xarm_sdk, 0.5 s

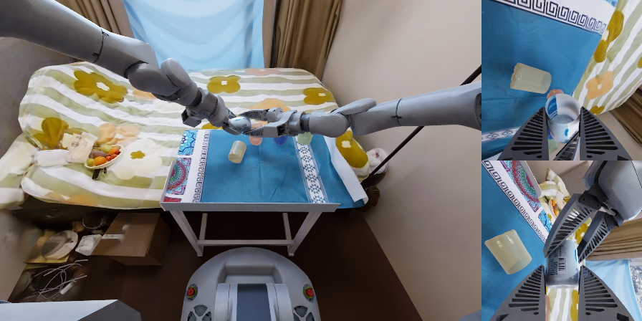R 652 19 140, 49 78 -40, 43 18 89, 63. L 644 55 140, 44 -46 -77, 90 28 35, 61. Base. Head 0 51. Camera 47 25 631, 65 1 -76, 1 -100 -1
right.set_servo_cartesian([652.4, 19.1, 140.2, 114.1, -14.1, 141.9])
right.set_gripper_position(449)
left.set_servo_cartesian([644.4, 54.8, 140.1, 155.8, 32.4, 93.8])
left.set_gripper_position(434)
base.move(0.0, 0.0, 0.0)
head.move(0.0, 50.7)

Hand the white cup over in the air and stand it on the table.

right.set_servo_cartesian([652.3, 19.0, 139.9, 114.2, -14.1, 141.8])
right.set_gripper_position(419)
left.set_servo_cartesian([644.5, 54.7, 140.1, 155.8, 32.3, 93.8])
left.set_gripper_position(410)
base.move(-0.1, 0.0, 0.0)
